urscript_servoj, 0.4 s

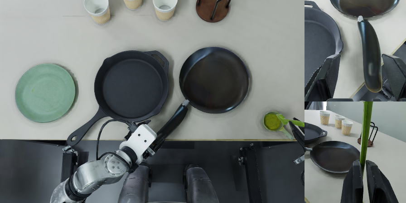R joints 16 -46 -38 3 44 -4 65, 241 -303 163, 84 53 -9, 54 -81 22, 6. L joints -20 37 -14 -50 -68 74 27, 234 22 81, 60 -56 -57, -69 -72 -1, 52. Camera 149 8 865, 20 3 -98, 0 -100 -3
servoj([0.2796, -0.7949, -0.6717, 0.0531, 0.7700, -0.0639, 1.1325]) # right
rq_move(238) # right
servoj([-0.3527, 0.6483, -0.2494, -0.8775, -1.1855, 1.2830, 0.4701]) # left
rq_move(94) # left

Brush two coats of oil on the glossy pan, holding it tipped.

rq_move(255) # right
servoj([-0.3966, 0.5789, -0.3374, -0.8602, -1.2137, 1.2992, 0.5756]) # left
rq_move(95) # left
